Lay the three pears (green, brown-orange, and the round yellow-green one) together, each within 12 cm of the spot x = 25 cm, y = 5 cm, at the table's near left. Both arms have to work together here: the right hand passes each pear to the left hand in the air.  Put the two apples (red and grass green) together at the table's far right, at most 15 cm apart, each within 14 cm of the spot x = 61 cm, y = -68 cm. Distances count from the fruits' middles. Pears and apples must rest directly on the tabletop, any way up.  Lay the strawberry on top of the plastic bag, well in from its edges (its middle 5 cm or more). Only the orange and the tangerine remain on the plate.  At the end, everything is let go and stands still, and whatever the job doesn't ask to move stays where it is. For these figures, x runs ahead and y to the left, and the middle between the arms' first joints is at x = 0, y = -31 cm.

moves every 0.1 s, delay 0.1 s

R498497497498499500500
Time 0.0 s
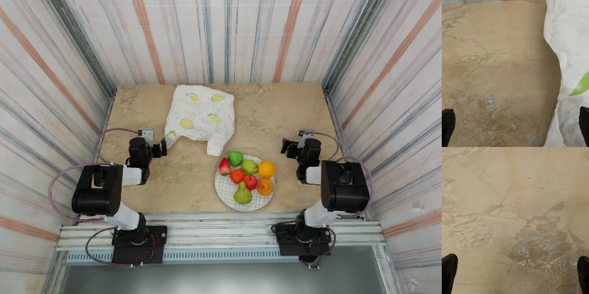C560 R578725391500547588598515492096 L423723389503546589600501496095

R495493493496498500500
R490484486492495499500
R486473482490493498500
R481467478487490498500
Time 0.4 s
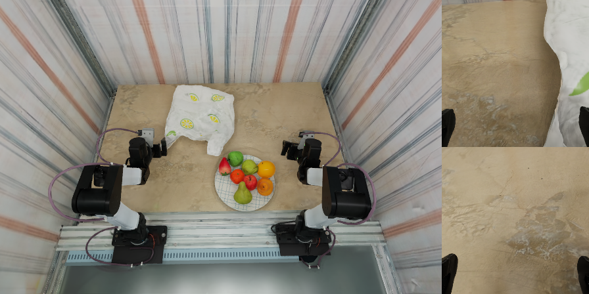C560 R577724387500552585599515491096 L423723389503546589600501496095

R477469474483488498500
R473479463476485498500
R470487454471483498500
R465493444466481496500
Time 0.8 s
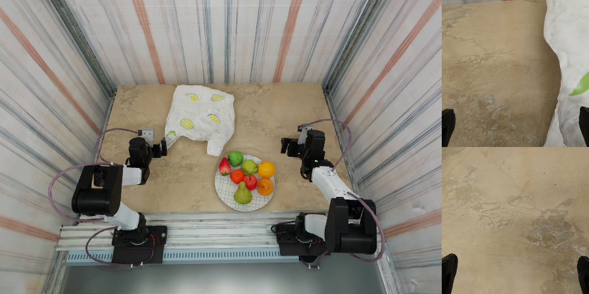C560 R571712382493561579599512500096 L423723389503546589600501496095

R462495436464479495500
R461499430463478493500
R464501427462478491500
R467502426463479487500
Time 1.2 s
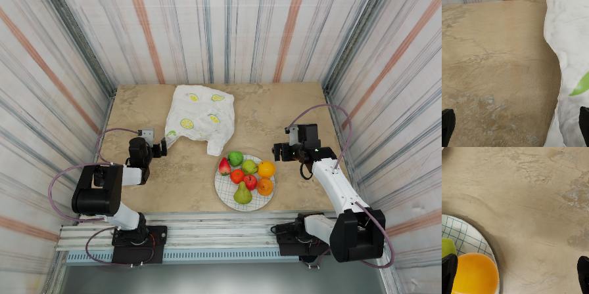C560 R558709368482582554598509518096 L423723389503546589600501496095

R471504428464480483500
R477505430467481480500
R482504433470483477500
R491500446477488479500
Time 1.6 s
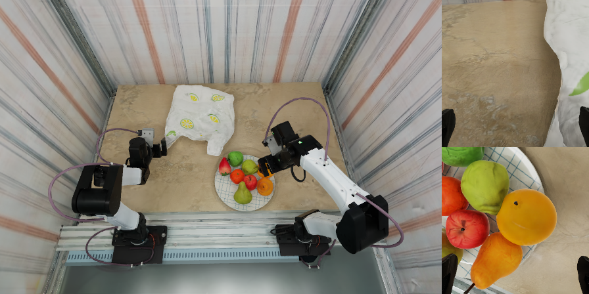C560 R543710349484597520590506543096 L423723389503546589600501496095

R497498457482492481500
R507496473489498486500
R510495484493502490500
R511494490496503494500
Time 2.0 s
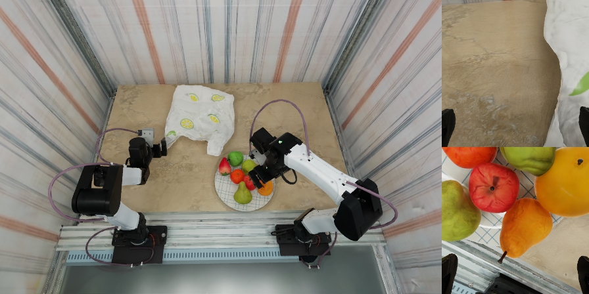C560 R538711339497600504585501553096 L423723389503546589600501496095

R509494493497502495500
R508494494497502496500
R507494494498502496500
R506495495498501496500
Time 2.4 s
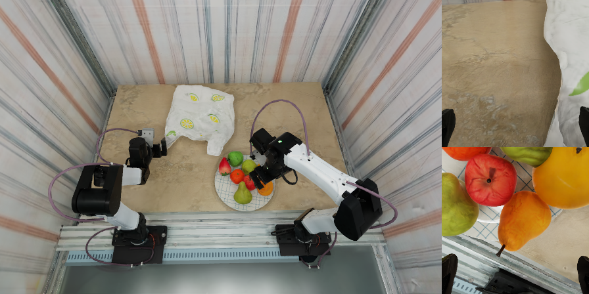C560 R539711338499600503585500552096 L423723389503546589600501496095

R505498495498501497500
R503499497
R501500498
hold
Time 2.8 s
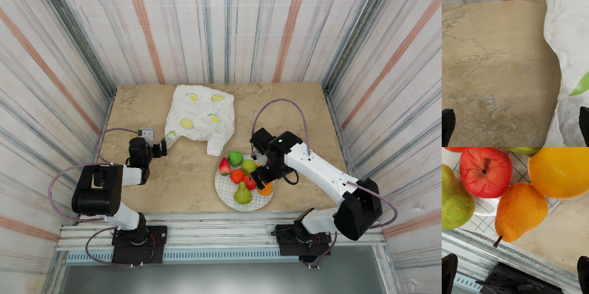C560 R541710337502600501586498551096 L423723389503546589600501496095

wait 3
R499510504
R499520507
R499535509
R500548509
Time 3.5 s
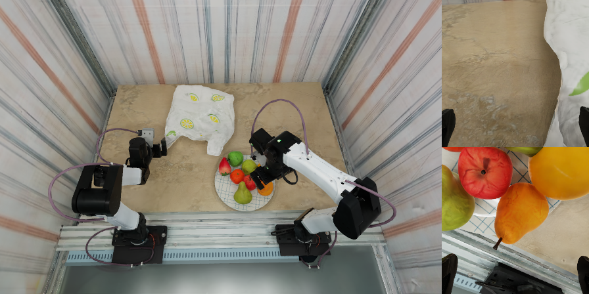C560 R541712337502600500586498551096 L423723389503546589600501496095

R500552509
R498550510503499503500
R497544511504499504500
R496539510504499504500
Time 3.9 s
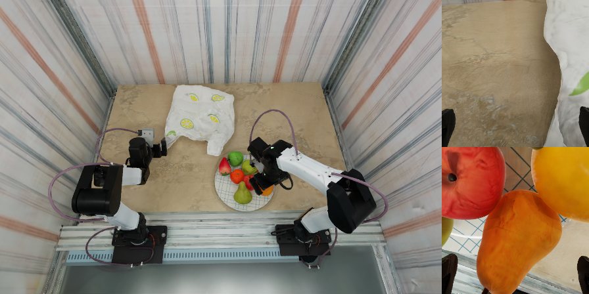C560 R541727336505600497586498551096 L423723389503546589600501496095

R497527510504499504500
R497516508504499503500
R498509507503499503500
R501507504
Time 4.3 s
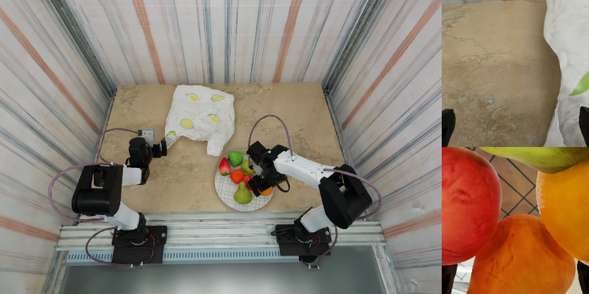C560 R540733338503600499586498551096 L423723389503546589600501496095

R502507501
R503507500
R503506500
R501504500
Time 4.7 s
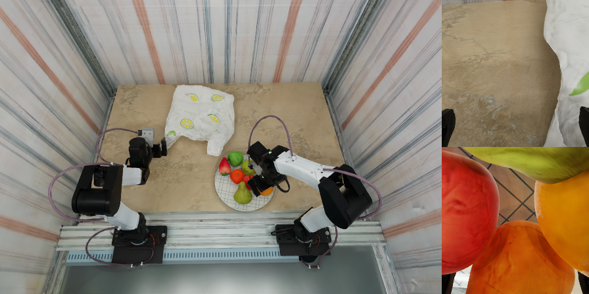C560 R541734339502600500586498551096 L423723389503546589600501496095

R500502500501499501460
R499501500500500500460
R500500499500500500477
R500499499500500500489
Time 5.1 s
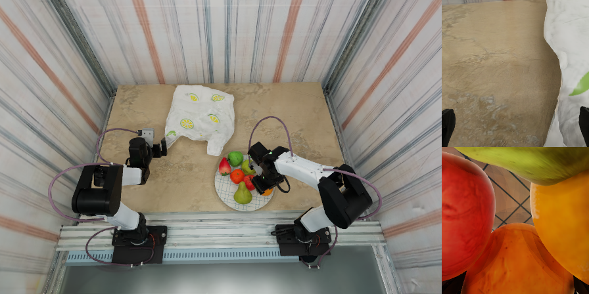C560 R541735339502600501585498552064 L423723389503546589600501496095

R500499499500500500490
R500499499500500500491
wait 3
R500490499 L500490500
R500481499 L500481500
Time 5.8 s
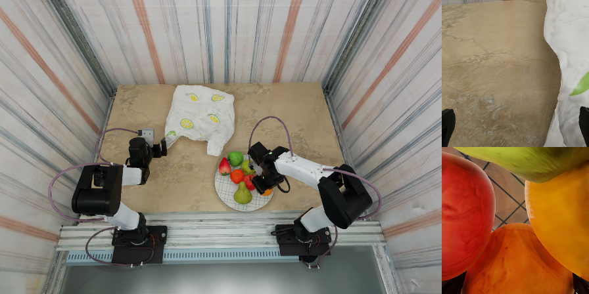C560 R541735339502600501585498552063 L423723389503547588600501496095

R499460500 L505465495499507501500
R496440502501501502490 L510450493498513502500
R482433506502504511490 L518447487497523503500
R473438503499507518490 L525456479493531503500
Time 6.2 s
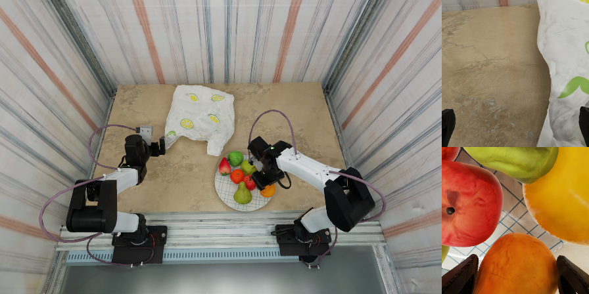C560 R539724341499600504586499552058 L424713387508547588599502490095

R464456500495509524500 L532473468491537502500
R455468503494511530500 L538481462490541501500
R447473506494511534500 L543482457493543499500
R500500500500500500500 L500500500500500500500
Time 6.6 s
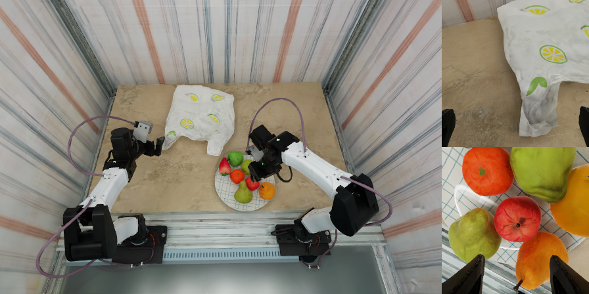C560 R530713342480598502587517546053 L430702381532552580592503461095

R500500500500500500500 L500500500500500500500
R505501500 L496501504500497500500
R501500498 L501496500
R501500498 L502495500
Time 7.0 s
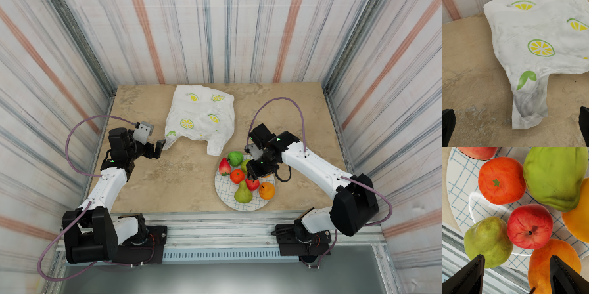C560 R528713343476597502587520544053 L430703379534553577591503458095

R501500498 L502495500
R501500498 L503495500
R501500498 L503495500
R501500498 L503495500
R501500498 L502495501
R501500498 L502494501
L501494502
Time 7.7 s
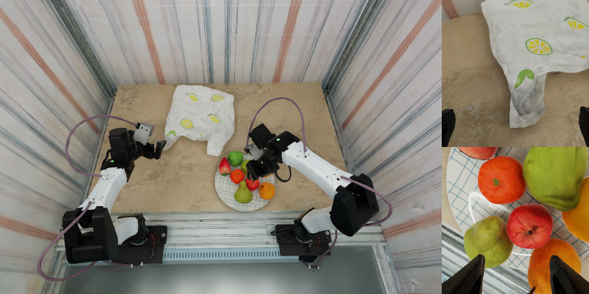C560 R528713343477597502587520544053 L431703379536554577590502457095

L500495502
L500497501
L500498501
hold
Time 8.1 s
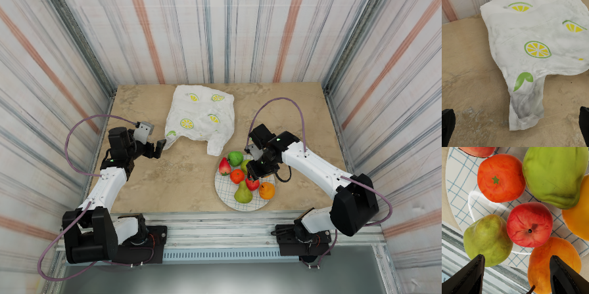C560 R528713343477597502588520544053 L431702379536553577590502456095

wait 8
R507498496500499496537
R514496493500497493537
R527492486501495486519
R538488483502493480500
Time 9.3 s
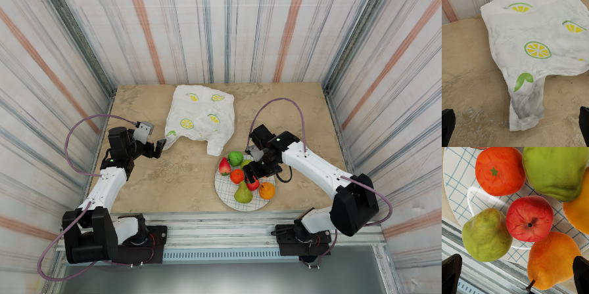C560 R530713341479598499588519544089 L431702379536553577590502456095

R539486484503493479500
R535486487503493481500
R523488493503494486500
R513489499504496491500
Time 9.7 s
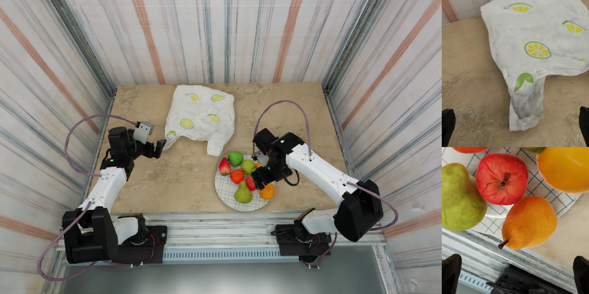C560 R540712335495600496588506548089 L431702379536553577590502456095

R506490503505497495500
R502490505505497497500
R501490506505498498500
R500491506505498498500
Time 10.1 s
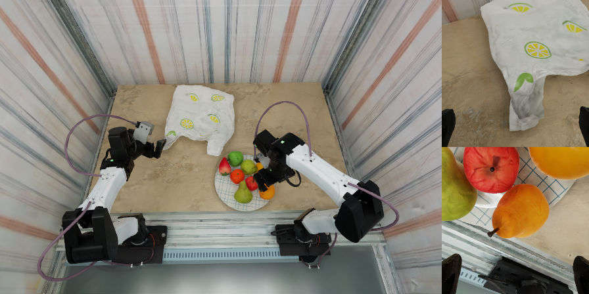C560 R542711334500600496587502549089 L431702379536553577590502456095

R500492505504498499500
R501496502
R501498501
hold
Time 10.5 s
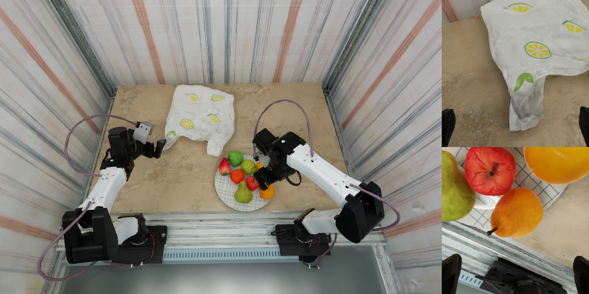C560 R542709335501600500586499551089 L431702379536553577590502456095

hold
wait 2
R499510501500498500500
R499520501500495500500
R499536501500493500500
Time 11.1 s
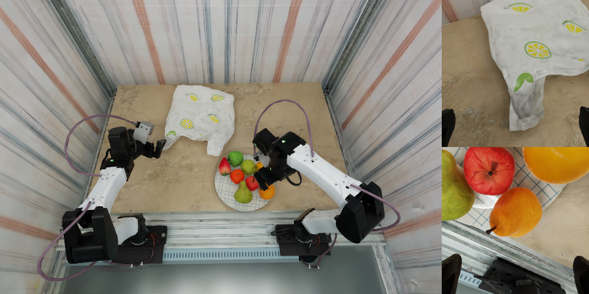C560 R543709335502600500585499552089 L431702379536553577590502456095

R499550501500492500500
R498553504501494501500
R495552507502496502500
R494547509502498502500
